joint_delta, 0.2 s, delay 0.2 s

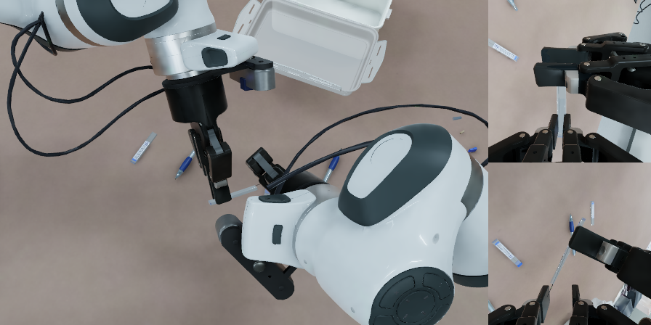R joints 40 4 25 -139 -92 153 10, 290 -38 160, 64 30 -71, 44 61 66, 29. L joints -8 33 -44 -108 -21 113 26, 255 23 166, -67 -21 -71, -65 -31 70, 10. Camera 0 -3 799, 43 -1 -90, 0 -100 1

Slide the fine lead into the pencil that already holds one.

R503479504477513497622499 L524483486472479512525498
